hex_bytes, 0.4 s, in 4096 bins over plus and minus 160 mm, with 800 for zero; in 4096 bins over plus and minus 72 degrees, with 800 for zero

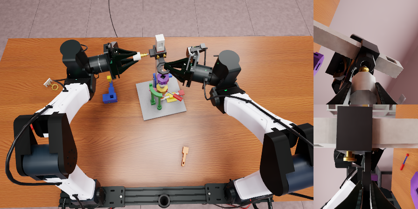R 39 517 345, -96 3 28, 3 100 -1, 8. L -73 508 376, 97 0 24, -11 -90 43, 24. Camera 795, 1 93 38, 100 -1 0

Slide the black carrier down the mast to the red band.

7F28038027FD7FE811FFF7FF80083E800800800FFF
